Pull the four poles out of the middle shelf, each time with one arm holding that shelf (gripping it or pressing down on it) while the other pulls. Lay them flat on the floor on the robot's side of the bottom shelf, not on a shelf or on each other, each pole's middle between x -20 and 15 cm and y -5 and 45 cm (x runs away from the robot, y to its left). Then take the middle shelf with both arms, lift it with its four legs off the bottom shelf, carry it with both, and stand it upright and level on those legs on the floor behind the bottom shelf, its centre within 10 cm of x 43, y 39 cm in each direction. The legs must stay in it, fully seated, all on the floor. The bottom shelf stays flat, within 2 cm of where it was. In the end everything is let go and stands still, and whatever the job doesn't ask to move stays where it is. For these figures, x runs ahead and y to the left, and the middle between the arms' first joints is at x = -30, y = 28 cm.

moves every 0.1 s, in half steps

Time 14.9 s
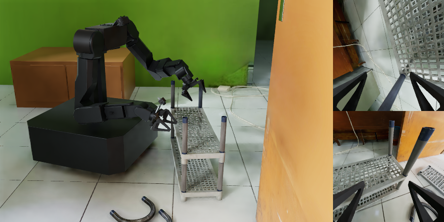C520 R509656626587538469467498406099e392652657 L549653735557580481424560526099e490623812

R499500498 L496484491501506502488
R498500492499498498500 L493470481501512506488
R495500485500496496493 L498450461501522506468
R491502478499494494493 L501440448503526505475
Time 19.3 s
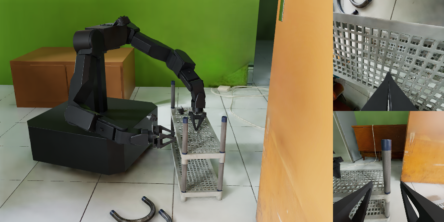C520 R510656598600501504504501400062e393638622 L539678665494595469474528592000e519592738

L482528513
L482528513
L483528515
L482528513
L482528513
L482528513
R522498500 L482528513
R544498503 L482528513
R558494504 L482528513
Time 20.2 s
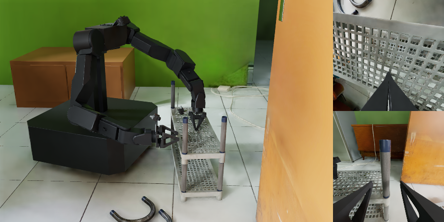C520 R516655598600501504504499400062e397638621 L539678665494595469474528592000e519592738

R556500510 L482528513
R538508508 L482528513
R524508504 L482528513
R511506504502500499484 L482528513
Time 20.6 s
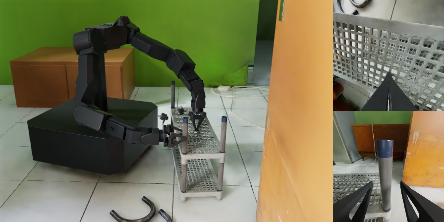C520 R523655599600500504504500400058e403638621 L539678665494595469474528592000e519592738

R506504504502500499484 L482528513
R503506505500498500460 L482528513
R504504507500498500460 L482528513
R502502504502500499467 L482528513
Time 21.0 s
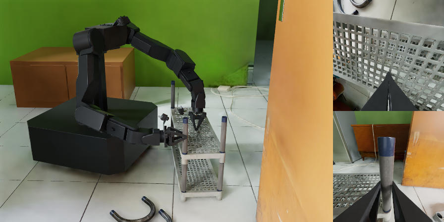C520 R523656599600500505505499400024e404638621 L539678665494595469474528592000e519592738

R501500502502502499477 L482528513
R501500502502500499477 L482528513
R500500504502500499477 L482528513
R501496502 L482528513
R501488502 L482528513
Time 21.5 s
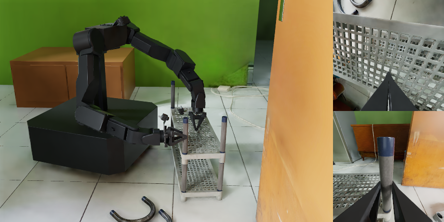C520 R523656599600501505505500400023e404638621 L539678665494595469474528592000e519592738

R500474504 L482528513
R499462503 L482528513
R499438503 L482528513
R501416502498498492490 L483528515
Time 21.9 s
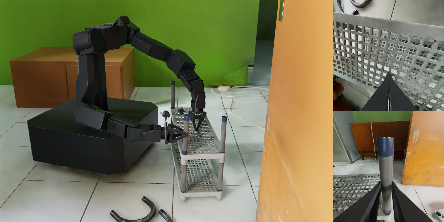C520 R524653599600504504504501400023e404638621 L539678665494595469474528592000e519592738

R499434503496498493490 L482528513
R496468500497500495490 L482528513
R493486495 L483528515
R493490495 L482528513
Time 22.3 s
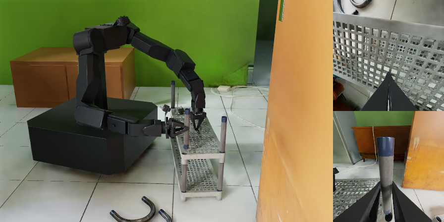C520 R525646600600501505505500400023e404638621 L539678665494595469474528592000e519592738

R494490496 L482528513
R494490496 L482528513
R494492496 L482528513
R496496496 L482528513
R497498495 L482528513
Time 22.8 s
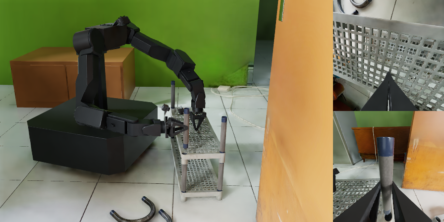C520 R524645600600501505505500400023e403638621 L539678665494595469474528592000e519592738

L482528513
L482528513
L482528513
R479498499496496504490 L482528513
R462496499491492509490 L482528513
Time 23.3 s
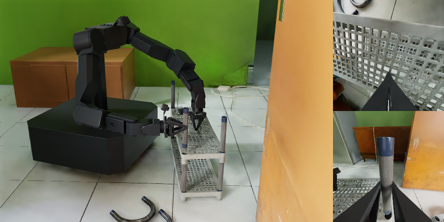C520 R523644600600501506506500400023e402638621 L539678665494595469474528592000e519592738

R452510506484486517490 L482528513
R457524517479482521490 L482528513
R464532527476478523490 L482528513
R467542532475478526490 L482528513
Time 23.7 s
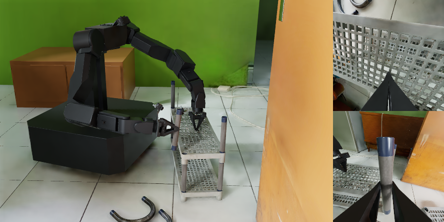C520 R513648601597518517519487403023e394632614 L539678665494595469474528592000e519592738

R472548534478478527490 L482528513
R477550538478478527490 L482528513
R480552537477478525490 L482528513
R480550537477478525490 L482528513
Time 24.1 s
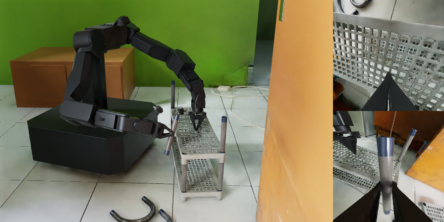C520 R508658608589538526536478409023e392628610 L539678665494595469474528592000e519592738

R481550534478478527490 L482528513
R481546534477478525490 L482528513
R485544532476478523490 L482528513
R487538533477476521490 L482528513
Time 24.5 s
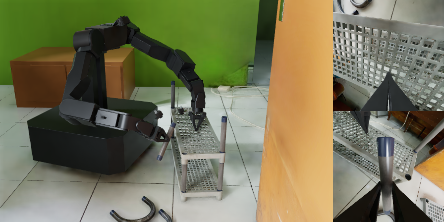C520 R502669615575558531554474420023e393625607 L539678665494595469474528592000e519592738

R487538531476476523490 L482528513
R486540530476478523490 L482528513
R488540530477478521490 L482528513
R488544530478478522490 L482528513
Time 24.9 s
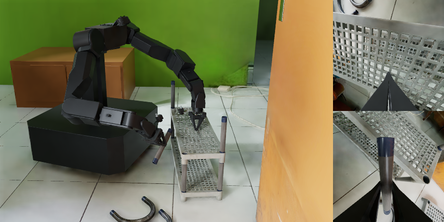C520 R497678620558575531570473433023e397624605 L539678665494595469474528592000e519592738

R491548531476478523490 L482528513
R498552532478478522490 L482528513
R504560538480478523490 L482528513
R505570538480480523490 L482528513
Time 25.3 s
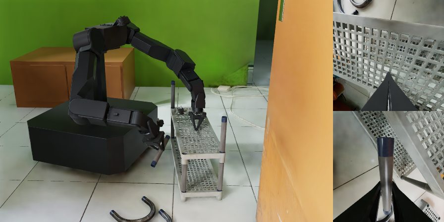C520 R495688626541588525583476450023e405624606 L539678665494595469474528592000e519592738

R505576533481480525490 L482528513
R505578529479480526490 L482528513
R512552519486488516490 L482528513
R510552520489490514490 L482528513
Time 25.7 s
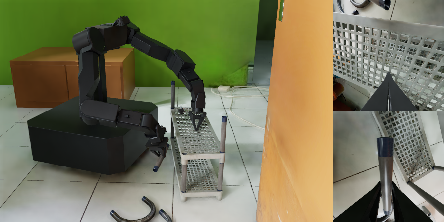C520 R495700630526595518591482462023e416627609 L539678665494595469474528592000e519592738

R505568515483486520490 L482528513
R507558519487488518490 L482528513
R513556525490488516490 L482528513
R508568512486488516490 L482528513
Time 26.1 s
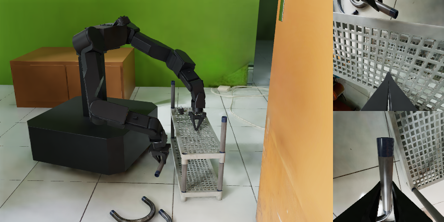C520 R496711633514598512595489472023e426628613 L539678665494595469474528592000e519592738

R505564506486490516490 L482528513
R502566513487490515490 L482528513
R504570504487490513490 L482528513
R502556504488494513490 L482528513
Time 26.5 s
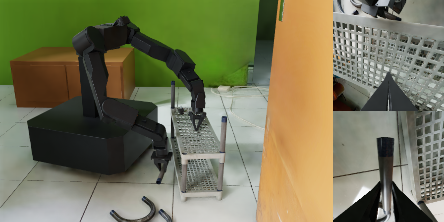C520 R496724636505600506598496479023e437629620 L539678665494595469474528592000e519592738

R501548502490496512490 L482528513
R502546495493494508490 L482528513
R501542493493496508490 L482528513
R501534493492496506490 L482528513
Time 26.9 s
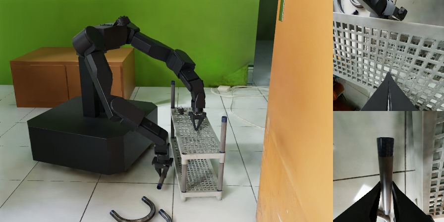C520 R496732636502600504598499481023e445629626 L539678665494595469474528592000e519592738

R501526493491496504490 L482528513
R501520493493498504490 L482528513
R504514496 L482528513
R506514495495498503490 L482528513
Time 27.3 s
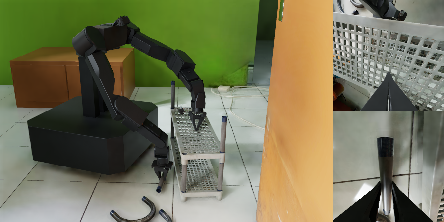C520 R495736636500600503598500481023e449630630 L539678665494595469474528592000e519592738

R508514494495498503490 L482528513
R507512496495498503490 L482528513
R504512496495496503490 L483528515
R504506494495496503490 L482528513
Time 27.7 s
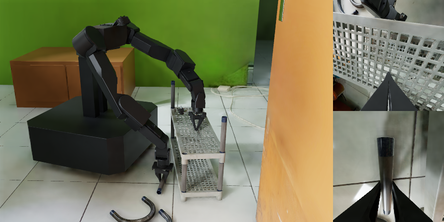C520 R496739636500600502598501482023e452629633 L539678665494595469474528592000e519592738

R503502492495498503490 L482528513
R504500494 L482528513
R504500494 L482528513
R503498496 L483528515
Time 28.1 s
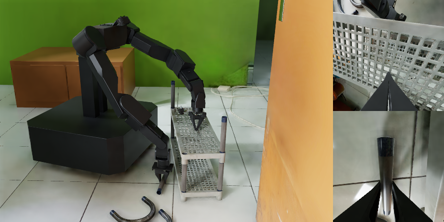C520 R495739636499600502598501481023e453629634 L539678665494595469474528592000e519592738

R503498496 L482528513
R506498499 L482528513
R504498500 L482528513
L482528513
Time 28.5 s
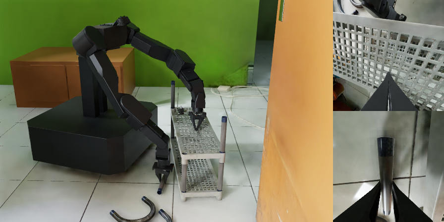C520 R496739636499600501598501482023e454629634 L539678665494595469474528592000e519592738

L482528513
L482528513
R502500499500500500514 L482528513
R502500499499500498510 L482528513
R500500500500500500509 L482528513
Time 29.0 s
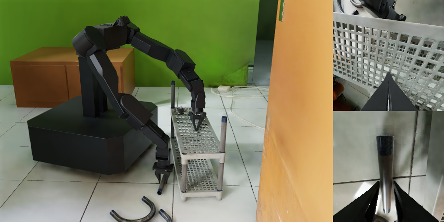C520 R496739635499600500598501483032e454629634 L539678665494595469474528592000e519592738

L482528513
L482528513
L482528513
R500478500 L482528513
R500456500 L482528513
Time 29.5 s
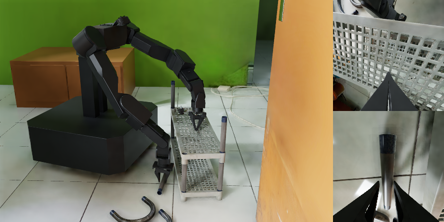C520 R496736634497600497599502483032e451629632 L539678665494595469474528592000e519592738

R513432504511508486500 L482528513
R504430507517512480500 L482528513
R497428508520514477500 L482528513
R502424504520516477500 L482528513
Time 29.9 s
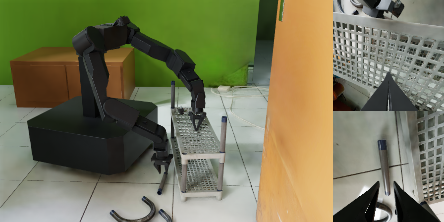C520 R496723634508599506596494473032e435630619 L539678665494595469474528592000e519592738

R509424500521518474500 L482528513
R509426496521520471500 L482528513
R501430488521520471509 L482528513
R496432482521520474509 L482528513
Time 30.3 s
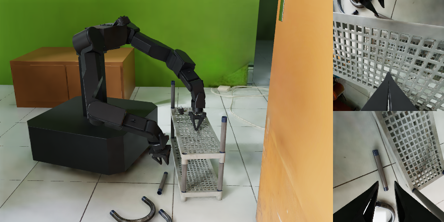C520 R498709634528594518589482459037e420630613 L539678665494595469474528592000e519592738

R498428479519520475510 L482528513
R502424477520522472506 L482528513
R502424477520522472508 L482528513
R496428475519520475506 L482528513
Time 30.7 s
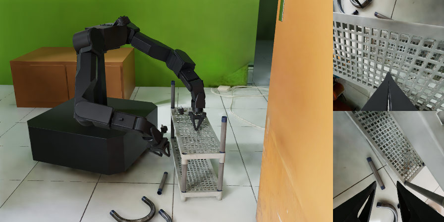C520 R499695630548584525577474442047e406629610 L539678665494595469474528592000e519592738

R497426477519520475508 L482528513
R499426476519522475506 L482528513
R502430477519520475508 L482528513
R505432475519520475506 L482528513
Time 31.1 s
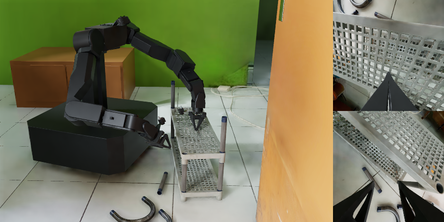C520 R501683626563572527564471429054e397629610 L539678665494595469474528592000e519592738

R515436472519522475507 L482528513
R524442468519522475505 L482528513
R538450470521522474500 L482528513
R548458471521522476500 L482528513
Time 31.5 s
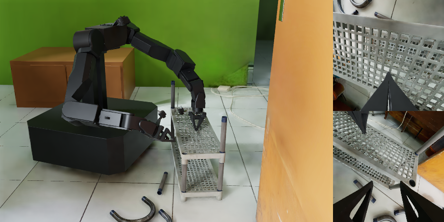C520 R508670620581553524545470416060e394630612 L539678665494595469474528592000e519592738

R556472474522520478500 L482528513
R563478464521520479500 L482528513
R550482466515518486500 L482528513
R549484469515516486500 L482528513
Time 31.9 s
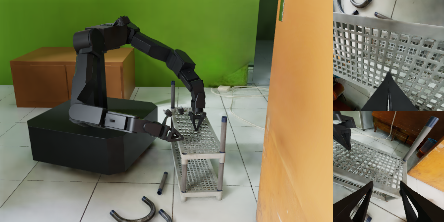C520 R518665615590539520531475408060e401634615 L539678665494595469474528592000e519592738

R555484470520518481500 L482528513
R550488470517516485500 L482528513
R552486474517516485500 L482528513
R557488467517518485500 L482528513
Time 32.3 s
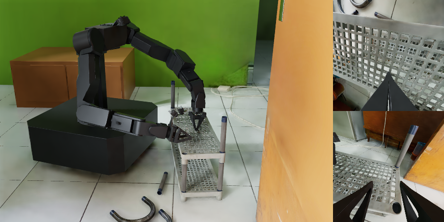C520 R527662611595528515521480404060e407636618 L539678665494595469474528592000e519592738

R554488473517516485500 L482528513
R557486476517516485500 L482528513
R556492474517518485500 L482528513
R556494479517516485500 L482528513
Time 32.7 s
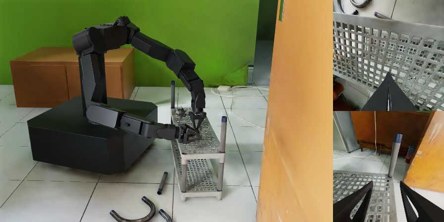C520 R539658606599515506508488401060e418637621 L539678665494595469474528592000e519592738

R549496487514512488500 L482528513
R538504487511510495500 L483528515
R530506489509508496500 L482528513
R526504494508506494500 L482528513
